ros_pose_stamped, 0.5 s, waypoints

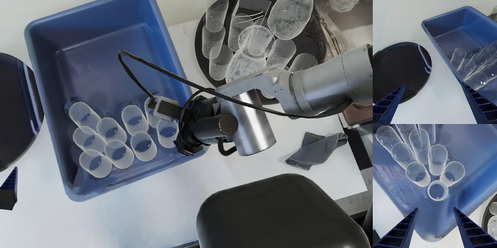R 339 16 184, 27 39 -88, 84 -55 1, 66. L 339 422 268, 77 -29 -58, -36 -93 -2, 103. Camera 130 58 1013, 25 -7 -97, -26 -97 0
right_pose: {position: {x: 0.3393, y: 0.0165, z: 0.1841}, orientation: {x: -0.852, y: -0.462, z: -0.218, w: 0.112}}
right_gripper: {position: 0.0663}
left_pose: {position: {x: 0.3393, y: 0.4221, z: 0.2680}, orientation: {x: 0.872, y: -0.169, z: 0.454, w: 0.076}}
left_gripper: {position: 0.1034}

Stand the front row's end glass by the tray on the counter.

right_pose: {position: {x: 0.3661, y: 0.0439, z: 0.1053}, orientation: {x: -0.854, y: -0.461, z: -0.215, w: 0.112}}
right_gripper: {position: 0.0661}
